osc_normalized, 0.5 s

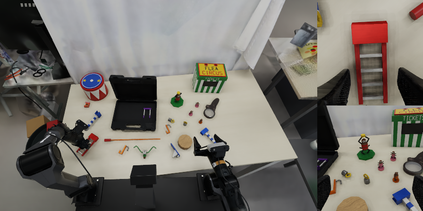R 178 -275 187, 95 15 -27, 12 -99 -10, 99. L 237 364 61, 13 -10 -99, -58 -81 0, 59. Camera -112 -33 950, 54 -3 -84, -5 -100 0

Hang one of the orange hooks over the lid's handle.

[0.000, 0.000, 0.000, 0.000, 0.000, 0.000, -1.00, -0.052, -0.187, 0.013, 0.005, -0.010, 0.033, -0.05]
